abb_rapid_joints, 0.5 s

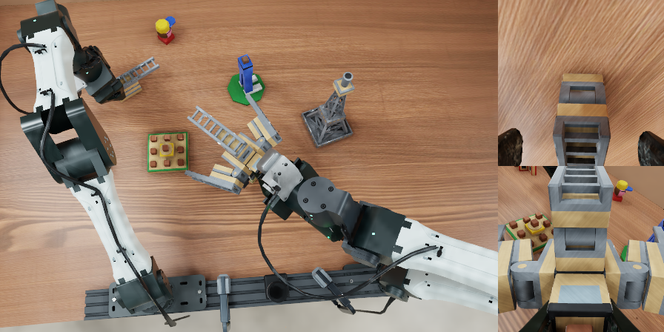R joints 60 59 31 1 17 -5, 214 15 184, 69 59 -42, 71 -68 20, 31. L joints 16 144 130 -74 16 -104, 488 350 61, 13 -22 -97, 86 51 0, 65. Camera -4 50 883, 31 -1 -95, -7 -100 -1
T_ROB_R: MoveAbsJ [60.4,59.0,31.1,0.8,17.2,-5.1], vmax, fine, tool0;
T_ROB_R: g_MoveTo 30.9;
T_ROB_L: MoveAbsJ [16.0,144.3,130.4,-73.7,15.8,-104.2], vmax, fine, tool0;
T_ROB_L: g_MoveTo 64.9;

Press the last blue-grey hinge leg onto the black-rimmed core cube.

T_ROB_R: g_MoveTo 15.3;
T_ROB_L: MoveAbsJ [15.3,144.4,127.5,-70.6,15.9,-104.9], vmax, fine, tool0;
T_ROB_L: g_MoveTo 64.0;
